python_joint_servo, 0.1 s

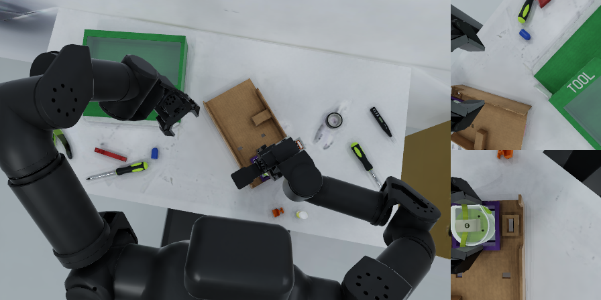R joints -43 -40 84 -123 43 42 84, 283 -74 60, -1 3 -100, 76 65 1, 62. L joints 44 158 11 -116 -137 10 28, 344 184 174, -16 -19 -97, 77 -64 0, 75. Camera 153 29 1191, 13 3 -99, 17 -98 0
right.servo_j([-0.749, -0.690, 1.474, -2.141, 0.743, 0.730, 1.462])
right.gripper.move(0.062)
left.servo_j([0.773, 2.749, 0.186, -2.030, -2.399, 0.172, 0.490])
left.gripper.move(0.075)

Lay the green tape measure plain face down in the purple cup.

right.servo_j([-0.759, -0.685, 1.494, -2.124, 0.736, 0.733, 1.444])
right.gripper.move(0.021)
